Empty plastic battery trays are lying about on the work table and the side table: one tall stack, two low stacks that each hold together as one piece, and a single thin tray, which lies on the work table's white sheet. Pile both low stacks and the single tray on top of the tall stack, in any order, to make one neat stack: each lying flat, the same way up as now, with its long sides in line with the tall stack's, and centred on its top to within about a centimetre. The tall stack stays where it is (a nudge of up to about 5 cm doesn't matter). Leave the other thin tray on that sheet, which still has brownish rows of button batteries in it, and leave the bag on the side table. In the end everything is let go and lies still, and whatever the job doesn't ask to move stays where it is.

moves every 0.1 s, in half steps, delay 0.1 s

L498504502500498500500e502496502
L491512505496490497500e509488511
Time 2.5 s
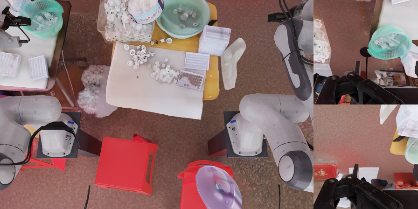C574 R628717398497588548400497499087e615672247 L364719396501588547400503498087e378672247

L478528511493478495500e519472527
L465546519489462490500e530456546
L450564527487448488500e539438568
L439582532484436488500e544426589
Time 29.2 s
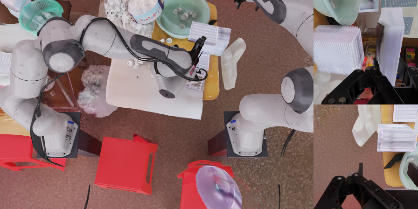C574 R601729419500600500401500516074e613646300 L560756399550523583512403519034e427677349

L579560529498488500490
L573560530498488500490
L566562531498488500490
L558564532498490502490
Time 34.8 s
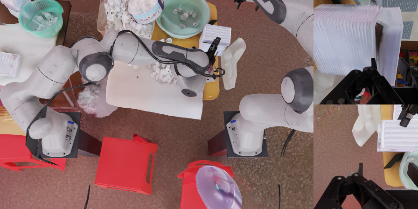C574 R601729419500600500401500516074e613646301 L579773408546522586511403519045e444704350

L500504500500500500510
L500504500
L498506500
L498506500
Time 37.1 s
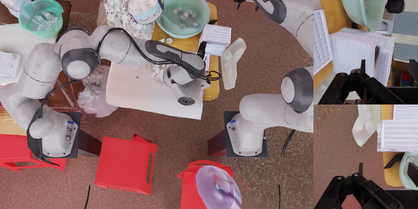C574 R601729419500600500401500516074e613646301 L559768398529535589504407536072e436686347

L376468493489476505505
L366468494487474506500
L386468493491478507500
L382466494491478507505
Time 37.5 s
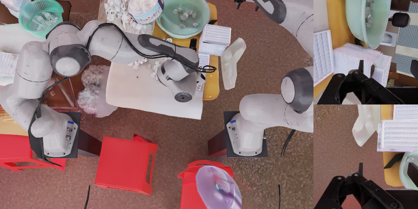C574 R601729419500600500401500516074e613646301 L547766399520542589500410543077e430678346

L378468491491476507505
L368470492489474507500
L386472491493478507500
L382472492491478507505
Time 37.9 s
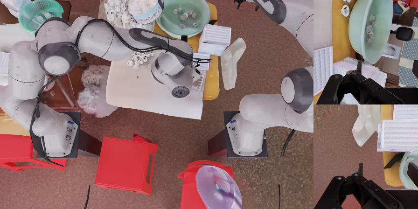C574 R601729419500600500401500516074e613646301 L535763400511548587495413549082e424672345

L376474489491478507505
L366474490487474506500
L387476489491480507500
L385478488492480503500
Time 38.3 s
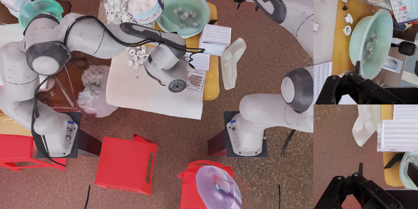C574 R601729419500600500401500516074e613646301 L523760401501554584490416553087e418666343

L383482486492478501500
L373484485490474499500
L393486483492480499500
L389486485492480499500
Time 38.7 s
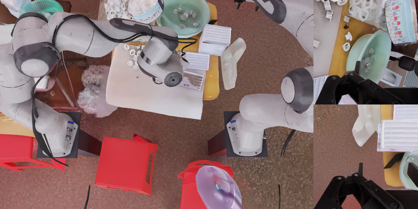C574 R601729419500600500401500516074e613646301 L511758402492558581481419556087e413661340

L383488482492476497500
L373488483490472497500
L391490483494478499500
L389490483494478499500
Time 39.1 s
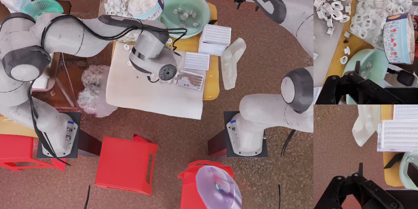C574 R601729419500600500401500516074e613646301 L497757403483563576470424557087e406656334

L383492482492476497500
L373496481490474497500
L391494483494480499500
L387494483494478499500
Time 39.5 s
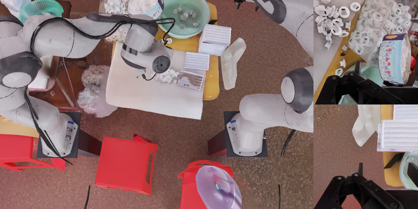C574 R601729419500600500401500516074e613646301 L487757404478567571461427557087e402652329

L384496480492476499500
L373498481490474499500
L391498485494480501500
L389496487494480501500
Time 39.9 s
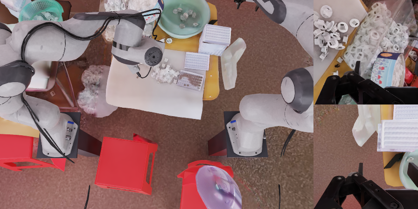C574 R601729419500600500401500516074e613646301 L475756404472571564450432554087e398650321

L383498484492480501500
L373500483488476500500
L391498485492482503500
L389498485492482503500
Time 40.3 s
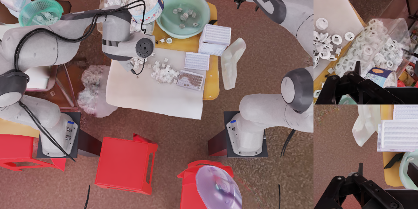C574 R601729419500600500401500516074e613646301 L463756404467575557441436549087e395648314

L387500483490480501500
L375504481488478500500
L396504482490484501500
L392506481490482501500
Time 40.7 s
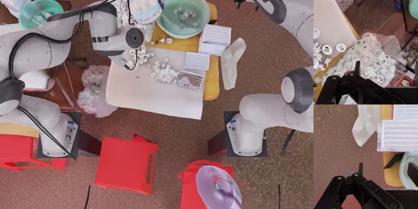C574 R601729419500600500401500516074e613646301 L451755405463579550433441544087e392647308

L388508479488480500500
L378512477486476498500
L398510478488484500500
L396514476488482498500
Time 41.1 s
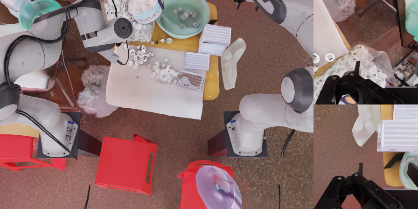C574 R601729419500600500401500516074e613646301 L439755405460582542425445537087e390647303

L395516474486482498500
L383520472484478498500
L405516475486484500500
L403520473490482497500
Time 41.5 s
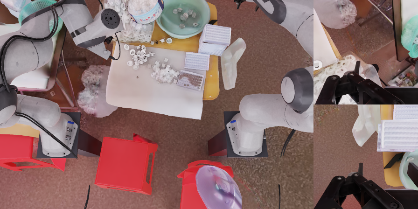C574 R601729419500600500401500516074e613646301 L426756406459585533419449530087e388647300

L401522470495478495500
L395526468495474495500
L387528467497470494500
L386530466499468494500
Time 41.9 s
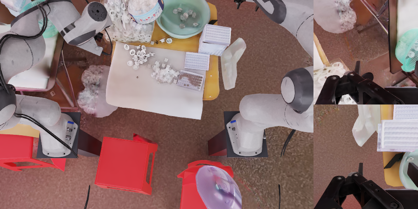C574 R601729419500600500401500516074e613646301 L415758406459587526414453520087e387647297

L390532465501468492500
R495508495 L390534463501466492500
R489514490 L390536461501464492500
R486520486 L396536460501464492500
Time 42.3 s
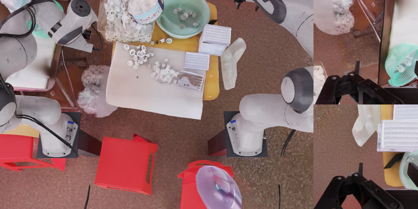C574 R601729419500600500401500516074e613646301 L400761406460589520409458505087e386647295

R475534476 L396540460501464492500
R468544469 L396542460501464490500
R465550463 L400542460501464492500
R460558454 L401542458501464490500
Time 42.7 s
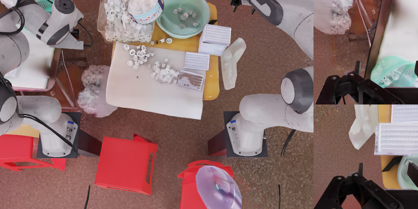C574 R597733418499600499401499515074e612646300 L386765405461591515408463487087e385647295

R459562446 L401542458501464490500
R457562444 L407542459501466490500
R459560442 L407542459501464490500
R461558444 L406544461499464490500
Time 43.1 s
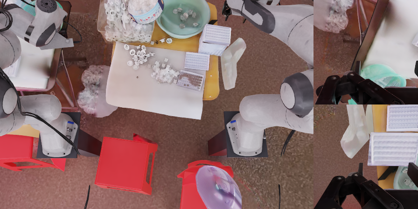C574 R590743412499600498401499515074e612646299 L372769404465593511410469469087e385647296

R465554447 L410546462499466492500
R467552449 L412550464499464490500
R468550451 L412552466497464490500
R472546456 L416550466497466490500
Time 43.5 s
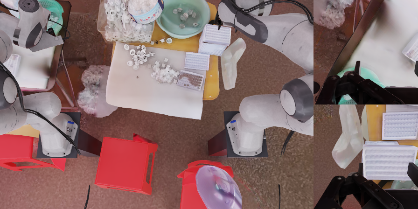C574 R583752406499600498401500515074e611647296 L356773402469595507417476450087e384646300

R477542461 L414550468497466490500
R481540463 L413550470497466490500
R484538468504498499500 L417548473497466490500
R488538472 L416546477497466490500
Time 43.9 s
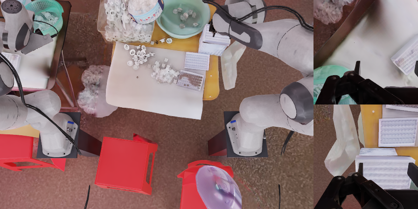C574 R579758402499600498401500515074e611647296 L344777400473596504425482437087e381646305

R489540476 L418548479497466490500
R493538479 L422546481498466488500
R496542483 L422548481498466488500
R498544488 L422548481498464486500
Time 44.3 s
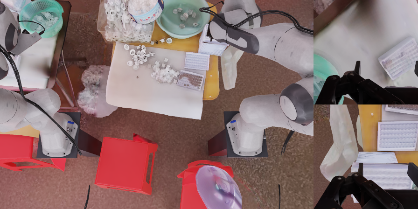C574 R578763399500600499401500515074e611647296 L330781399477597502436486424087e377646312

R497544490 L426548484498466486500
R497544492 L426548484498466486500
R499544492 L425548486498466484500
R499540494 L429548484498468484500
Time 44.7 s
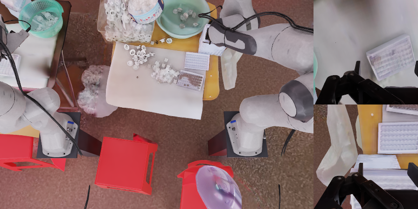C574 R577768399500600500401500515074e610647299 L317786398482598500452491413087e370647319

R501534496 L427548486498470484500
R502528500 L425548486498470484500
R504522503 L441542488498478486500
R505514509 L441544488500478486500
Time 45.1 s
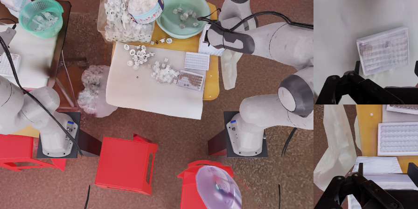C574 R577773399499600499401499515074e610646302 L303790397488599499469496405087e364650326

R508510513 L445544488500478486500
R508506513 L463538491500484486500
R510502517 L465536489498486488500
R511500522 L473532490498488488500
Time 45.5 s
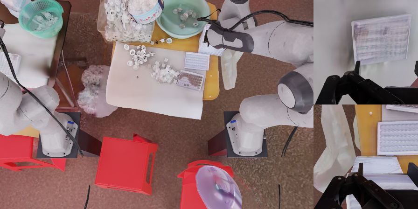C574 R577774400498600499401499515074e610646304 L293793396492600500482498402087e358652332

R511500522 L479530491498490488500
R511500524 L483528490498492486500
R511502522 L491526489498494486500
R511502522 L498524488496496485500
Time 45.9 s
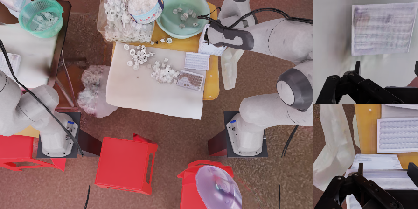C574 R577774402498600500401498516074e609646306 L286796397493600501491500400087e354655335

R511502520 L504522486496498487500
R512500516 L514520488496500487500
R512500516 L516518488496500485500
R512500518 L516518488496500485500
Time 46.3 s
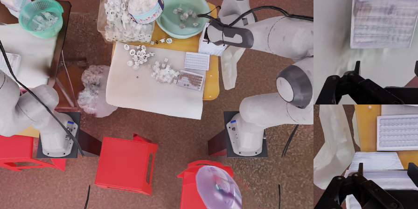C574 R577774404498600499401498516074e609646308 L282797397494600502495501400087e352656337

R513500520 L512518485496500485500
R514500518 L516518486496502485500
R512500514 L522516487496504487500
R513500510 L528514488496506487500
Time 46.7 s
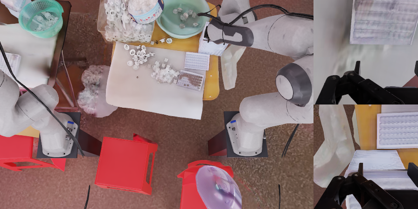C574 R577774405498600499401498516074e609646309 L280798396494600502498502400087e350657338

R511500508 L532514488496506487500
R509500505 L532512488496506487500
R507500505 L534512488496506487500
R507500505 L534512488496506487500
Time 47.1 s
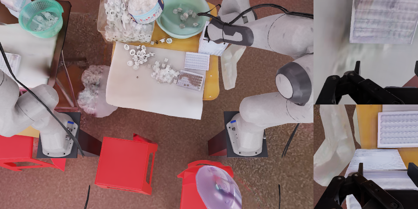C574 R578774406499600500401499515074e609646310 L279798396494600502498502400087e350657338

R507500505 L534512488496506487500
R508500503 L534512488496506487500
R508500503 L534512488496506487500
R508500503 L528510490495506489500
R506500503 L519508493497504492500
R506500503 L511504495
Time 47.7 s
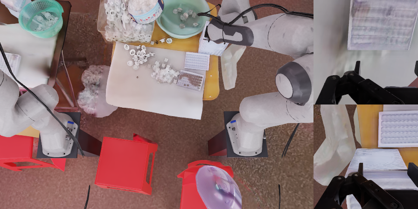C574 R578774406499600500401499515074e609646310 L282799395499600500496500400087e350657338

R506500503 L506502497
R506500503 L504502499
R506500503
R504500503
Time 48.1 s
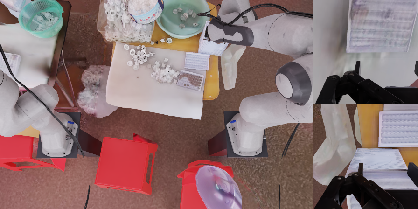C574 R578774406500600500401500515074e609646310 L283799395500600500496500400087e350657338

hold
hold
hold
hold
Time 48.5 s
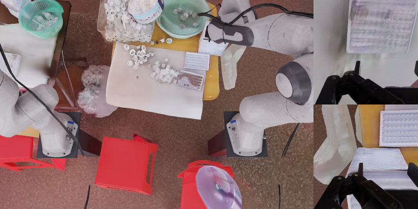C574 R579774406500600500401500514074e609646310 L283800395500600500496500400087e350657338

hold
hold
R499490490 L494508503
R497482479 L487516504
R497454477 L475532509500498502494
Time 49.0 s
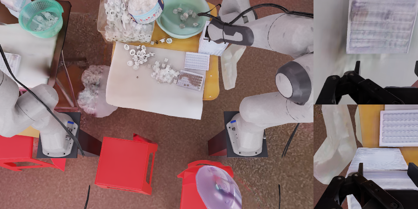C574 R579774406500600500401500514074e609646309 L283800395501600500496500400087e349658338

R498426473 L466546512500498502494
R509406481 L468554512500498502494
R518394488 L472556512
R525398493 L476554513
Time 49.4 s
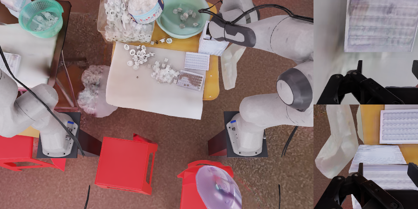C574 R580767407501600501401501515074e610646304 L281805395502600498497498400081e346661341

R534406503 L480546511503500505500
R541414508494498503500 L485542510503500505500
R543424510494498503500 L487534508505500505500
R546426514494496501500 L489532509505500507500
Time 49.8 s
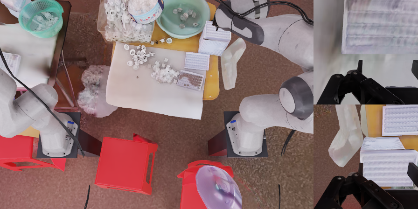C574 R585753410501600502402500517074e611647299 L279812396503600498497498400080e342665345

R548424519494496501500 L489530507503500506500
R537438511494494501500 L491524507503500506500
R537436511496494501500 L501520506503500506500
R539436511496494499500 L509514507503500506500
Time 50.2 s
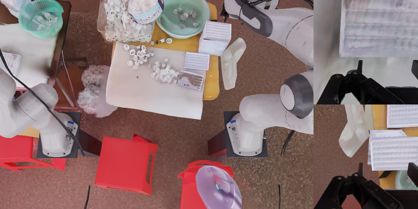C574 R591744414500600502402500518074e612647298 L279816396503600498497498400080e340667346

R539436511494494499500 L524510505503498505500
R537436511494494501500 L536506503503498505500
R531444510494494501500 L553502499503498506500
R527454508494494501500 L565500497503498506500
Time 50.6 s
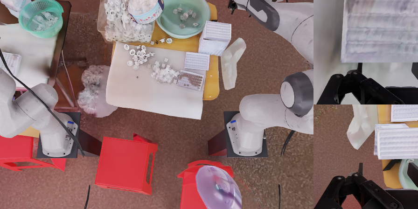C574 R598735418501600503402500519074e612646299 L282818397503600498496499400080e340667347

R520464505494494501500 L571494498503500506500
R514472502494494501500 L573488498503504506500
R506482497492492501500 L574482494503502506500
R501490492492492501500 L576480490503500506500
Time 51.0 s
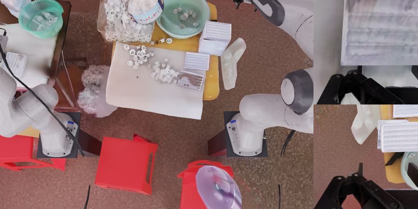C574 R601730420501600503402500519074e612646300 L291820398503600498492499400080e343666348

R499494490494492501500 L578480488503498508500
R498496488494494501500 L581480487503496508500
R498496488494494501500 L583482485503496508500
R498494488494494501500 L581482485503496506500
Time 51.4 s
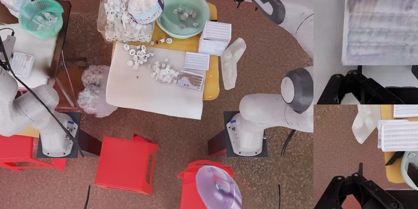C574 R601729421501600502402500519074e612646301 L302820397503600498491498400080e347664347

R498494488494494501500 L581482485503496506500
R498494488494494501500 L579480484505496507500
R498496488494494501500 L579480486505496509500
R498496486494494501500 L579480486505494509500
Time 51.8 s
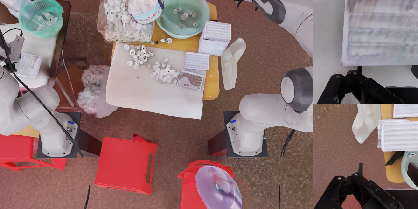C574 R601729421501600502402500518074e612646301 L313820396503600498491498400080e352661347

R497496490496494501500 L579480486505496507500
R497496492496494501500 L579480486505496507500
R497496492496496501500 L579480486505496507500
R497498492496496501500 L577480486505496507500
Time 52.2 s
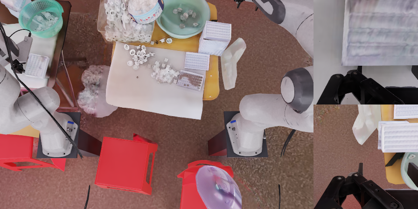C574 R601729420501600501402500518074e612646301 L322820396503600498491498400080e355660347

R497498492 L558480490505496507500
R497498492 L552480489505496507500
R497498492 L544480490505496507500
R497496492 L542480492505496507500
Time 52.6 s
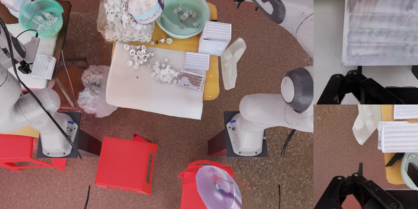C574 R602729420501600501402501518074e612646301 L330820395503600497491498400080e359658346

R497496494 L533480492505496507500
R499498496 L529480494505496507500
R498498498 L525482493505496507500
R498500498 L525482493505498507500
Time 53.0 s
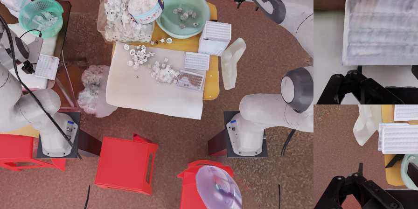C574 R602729420501600500401501517074e613646301 L335819395503600497492497400080e361658346

R496500497 L523482491507498507500
R496500497 L525482491507498507500
R496500497 L525482491507496507500
R496500497 L521482493505496505500
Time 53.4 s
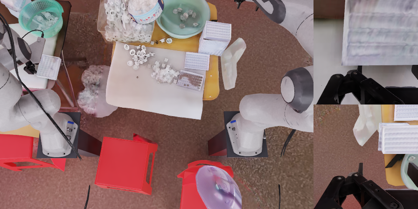C574 R602729420501600500401501517074e613646301 L338819394503600497492497400080e362657346

R496498497 L517482496505496505500
R496498497 L510482497505498505500
L509482495505498505500
L509482495505498505500
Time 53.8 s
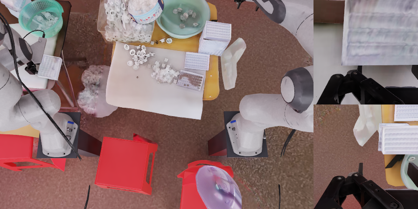C574 R602729420501600500401501516074e613646301 L339819394503600497492497400080e363657345

L509482495505498505500
L509482495505498505500
L509482495505498505500
L508484497505498505500
L506486497503498505500
L502492498
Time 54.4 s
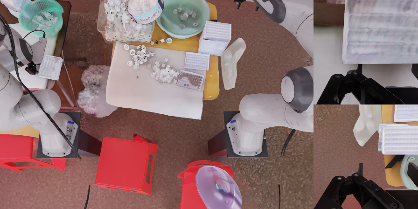C574 R602729419501600500401501516074e613646301 L340818394501600499492499400080e363656344

L498496500
L494500499
L494502499
L492502499
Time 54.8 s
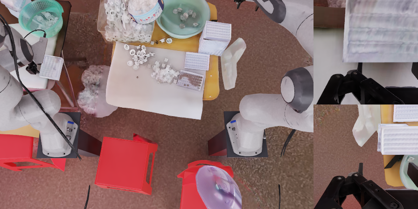C574 R601729419500600499401500516074e613646301 L341817394501600499493499400080e365655342

L494502499
L494502501
L494502501
L492502501
L492502501
L492488501499504504500
L490476501497508506500
L488448498491516509500
L490424497485524510500
L501418492478530515500
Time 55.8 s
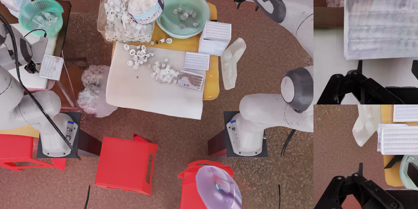C574 R601729419500600499401500516074e613646301 L340814394497600498487497401080e366654340

L509418493475536519500
L515436494475538523500
L519454493474538525500
L523468493474538527500
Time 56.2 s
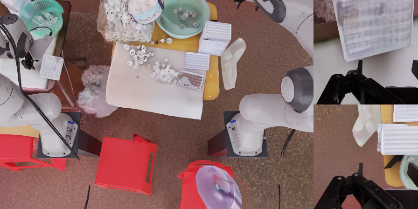C574 R601729419500600499401500516074e613646301 L343804392487599489469485406080e371650330

L525478493472540528500
L529480496472540528500
L529480498472540530500
L528480500474540531500
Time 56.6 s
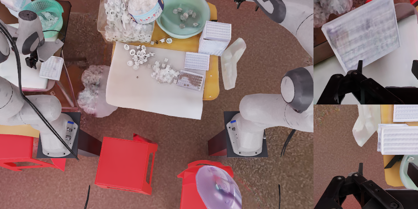C574 R601729419500600499401500516074e613646301 L349801390472594482452470417080e374649328

L528480502474540531500
L530482502474540531500
L530484502474542531500
L532490504474542531500
